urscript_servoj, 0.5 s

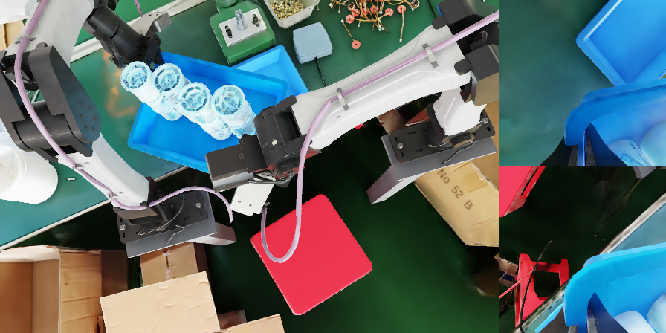R joints 92 103 81 -56 14 -55, 27 69 141, 23 20 -95, 52 80 30, 3. L joints -8 105 83 -79 19 28, 283 213 143, -22 -29 -93, -53 -77 37, 3. Camera -158 36 830, 26 7 -96, -26 -96 -14
servoj([1.6045, 1.7998, 1.4102, -0.9784, 0.2428, -0.9664]) # right
rq_move(246) # right
servoj([-0.1457, 1.8337, 1.4480, -1.3743, 0.3305, 0.4903]) # left
rq_move(246) # left

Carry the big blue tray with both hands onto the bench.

servoj([1.3826, 2.1572, 1.7751, -0.8801, 0.0737, -1.3644]) # right
rq_move(255) # right
servoj([0.2481, 2.0891, 1.6800, -1.4274, 0.2396, 0.6954]) # left
rq_move(255) # left
